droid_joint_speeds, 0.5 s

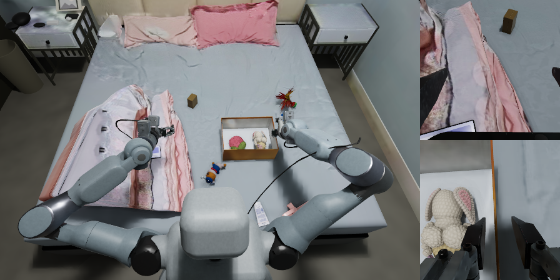R joints -94 -50 37 99 148 -24 13, 581 -362 101, 50 -1 -87, -3 -100 0, 29. L joints 112 20 -101 -124 -140 30 -56, 543 215 288, 81 -12 -57, -13 -99 2, 101. Camera -92 5 1153, 53 -1 -85, -4 -100 -2

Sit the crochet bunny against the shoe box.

[0.28, -0.05, -0.01, 0.04, 0.00, -0.33, -0.05, 0.32, 0.00, 0.00, 0.00, 0.00, 0.00, 0.00, 0.00, 0.00]
